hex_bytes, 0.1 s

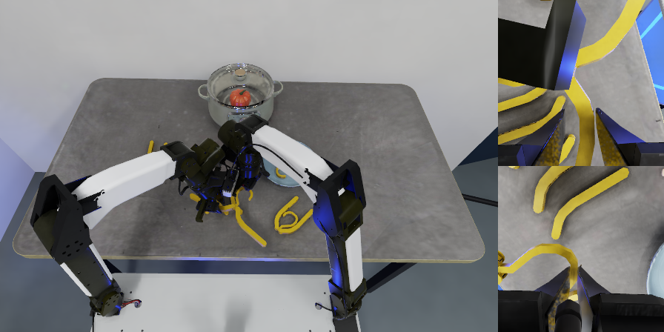R 10 739 439, -1 100 -3, 51 4 86, 5. L -69 746 382, 32 94 -5, -26 3 -97, 24. Camera 852, 1 82 57, 100 -2 0

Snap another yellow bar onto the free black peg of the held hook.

800800800801810805FFF806801802800800800BAF
